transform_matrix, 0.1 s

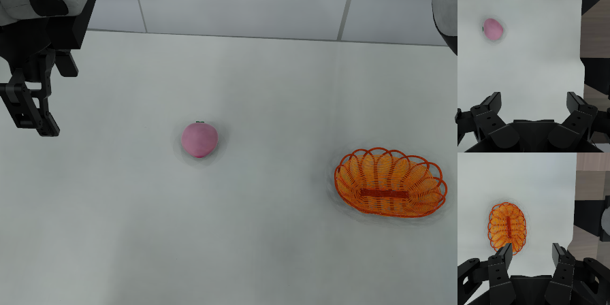R 339 -255 279, -6 0 -100, -100 1 6, 52. L 347 232 279, 0 -7 -100, -100 -1 0, 85. Camera -36 -6 772, 55 5 -83, 9 -100 0
right matrix: -0.011 -0.998 -0.058 0.339 -1.000 0.011 -0.003 -0.255 0.004 0.058 -0.998 0.279; gripper: 0.052
left matrix: 0.010 -1.000 -0.002 0.347 -0.997 -0.009 -0.071 0.232 0.071 0.003 -0.997 0.279; gripper: 0.085

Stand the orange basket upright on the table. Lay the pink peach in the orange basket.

right matrix: -0.044 -0.978 -0.204 0.397 -0.999 0.043 0.012 -0.246 -0.003 0.205 -0.979 0.207; gripper: 0.032
left matrix: 0.004 -1.000 -0.023 0.396 -0.972 0.002 -0.234 0.197 0.234 0.023 -0.972 0.206
